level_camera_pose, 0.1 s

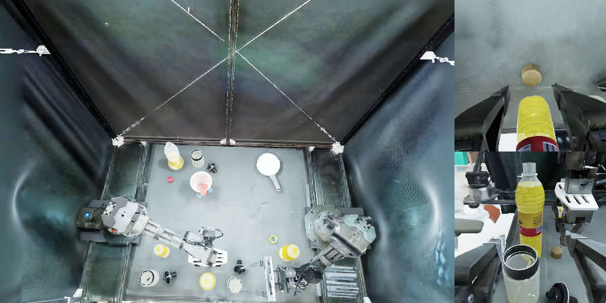R 86 1091 -5, -100 1 -4, -4 -1 100, 67. L -56 1188 62, 0 100 0, 100 0 -2, 50. Camera 1250, 2 90 44, 100 -2 0
R521773249400501496496499600067 L486797266500600500600500498050

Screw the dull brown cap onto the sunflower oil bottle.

L487802263499600500600501498050
